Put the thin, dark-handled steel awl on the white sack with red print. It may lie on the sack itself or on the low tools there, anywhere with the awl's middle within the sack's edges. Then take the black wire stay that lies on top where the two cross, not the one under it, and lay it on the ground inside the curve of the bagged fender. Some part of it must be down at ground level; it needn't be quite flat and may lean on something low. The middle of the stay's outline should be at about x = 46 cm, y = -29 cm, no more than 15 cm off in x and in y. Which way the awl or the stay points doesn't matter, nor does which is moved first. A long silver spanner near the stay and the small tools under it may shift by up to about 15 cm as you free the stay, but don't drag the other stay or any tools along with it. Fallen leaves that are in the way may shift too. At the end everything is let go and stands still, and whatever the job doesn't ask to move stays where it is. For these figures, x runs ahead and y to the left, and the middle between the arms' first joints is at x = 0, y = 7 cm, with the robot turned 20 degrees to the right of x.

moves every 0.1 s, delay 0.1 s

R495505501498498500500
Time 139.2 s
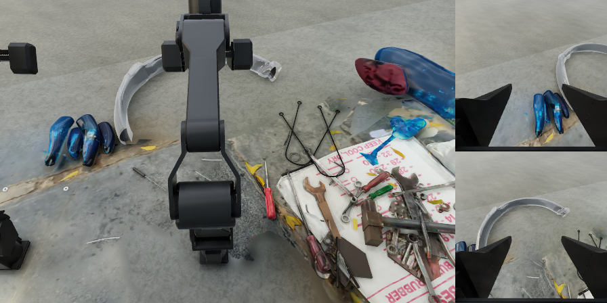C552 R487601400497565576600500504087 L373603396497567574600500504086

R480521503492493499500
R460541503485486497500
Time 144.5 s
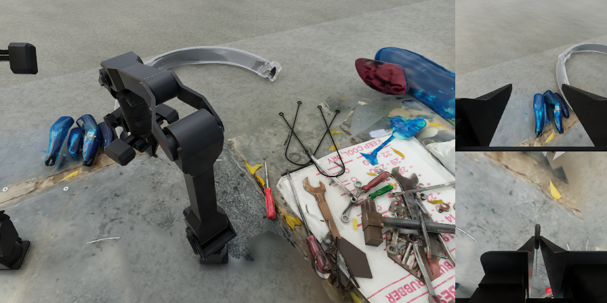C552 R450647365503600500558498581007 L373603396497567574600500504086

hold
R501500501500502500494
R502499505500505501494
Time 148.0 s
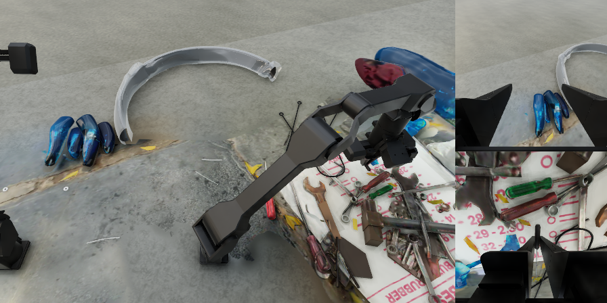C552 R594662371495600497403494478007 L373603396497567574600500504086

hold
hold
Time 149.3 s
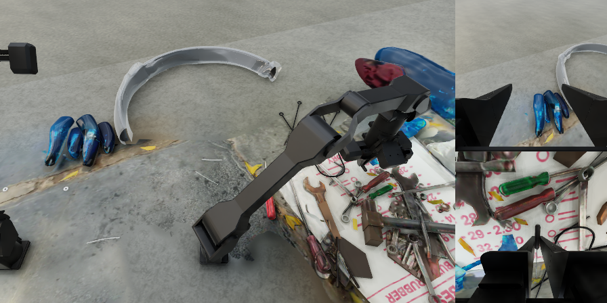C552 R592664372495600497402494479006 L373603396497567574600500504086

R497501503
R497500503
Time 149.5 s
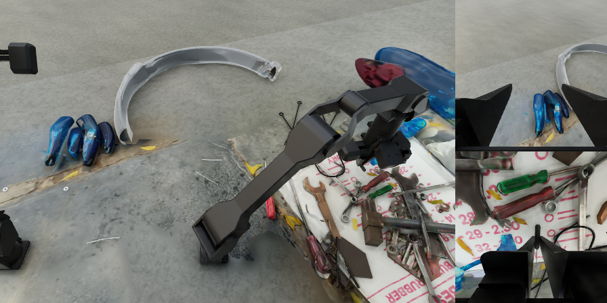C552 R592664372495600497402494479006 L373603396497567574600500504086

R497501501
R499502500
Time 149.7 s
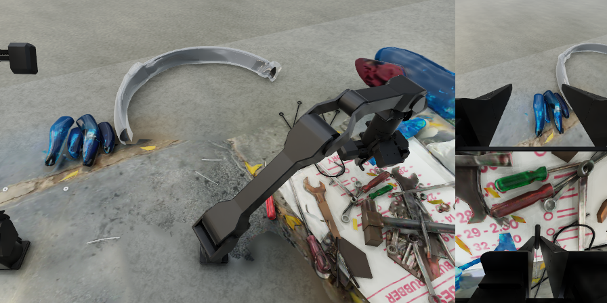C552 R591665373495600497402494479006 L373603396497567574600500504086

R499503500
R500503500
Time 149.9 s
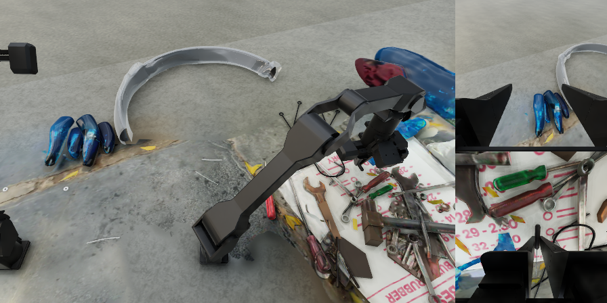C552 R591665373495600497402495479006 L373603396497567574600500504086

R500505499
R500504500
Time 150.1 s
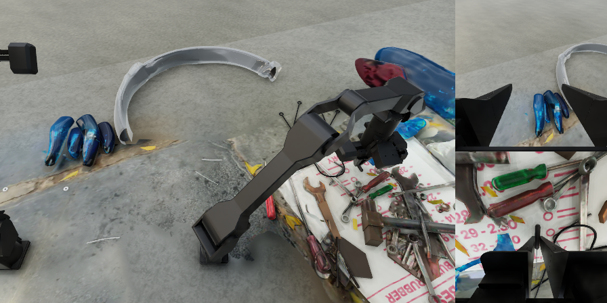C552 R591666373495600497402495479006 L373603396497567574600500504086

R499505500
R500504500
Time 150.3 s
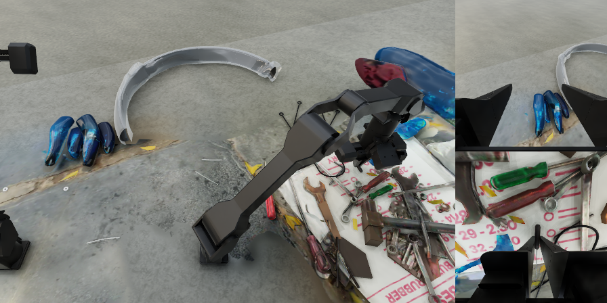C552 R591667373495600497402495479006 L373603396497567574600500504086

R500504499
R500504499
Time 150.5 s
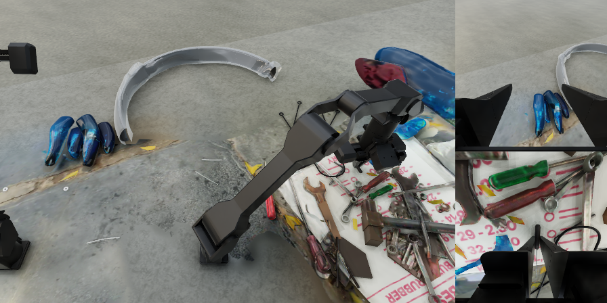C552 R591668373495600497402495479006 L373603396497567574600500504086

R500505500
R500504500
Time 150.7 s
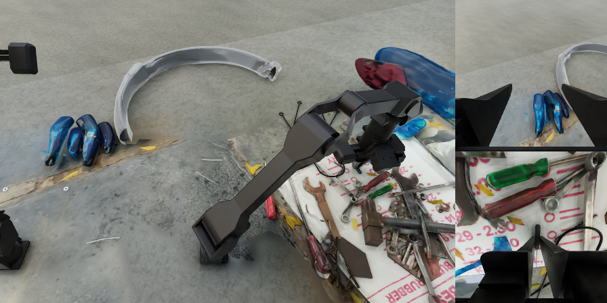C552 R591668373495600497402495479006 L373603396497567574600500504086

R500504500
R500504500
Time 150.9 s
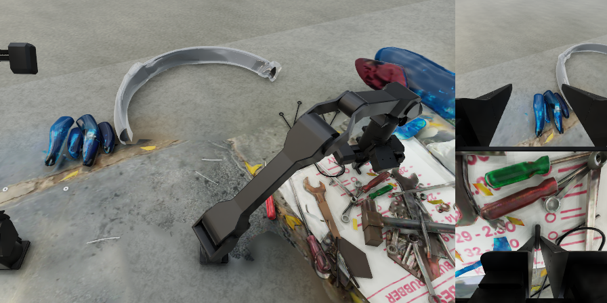C552 R590669373495600497402495479006 L373603396497567574600500504086

R500504500
R500500500
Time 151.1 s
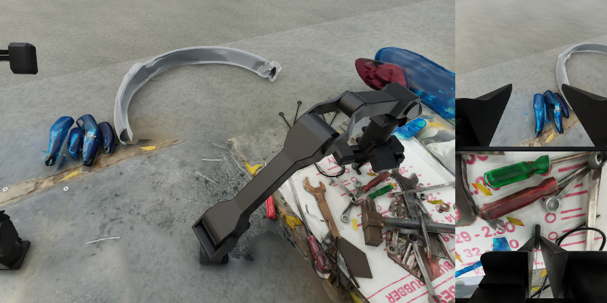C552 R590669373495600497402495479006 L373603396497567574600500504086

hold
hold
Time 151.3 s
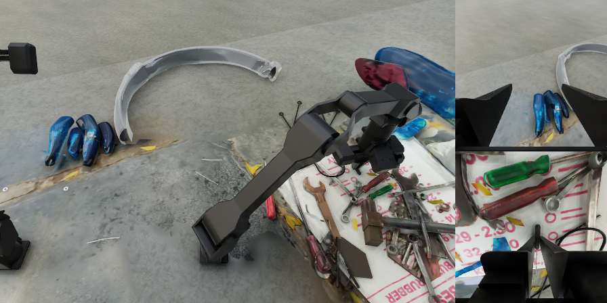C552 R590669373495600497402495479006 L373603396497567574600500504086

hold
R500500500
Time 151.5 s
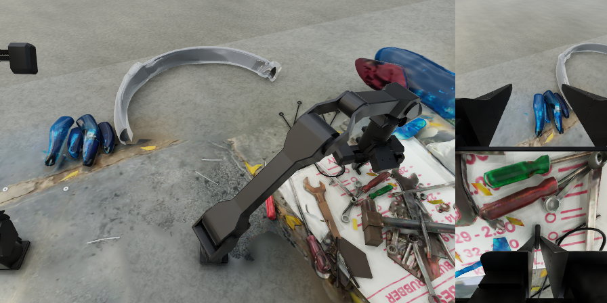C552 R590669373495600497402495479006 L373603396497567574600500504086

R500498500
R500498500500500500515
R501499500500500500515
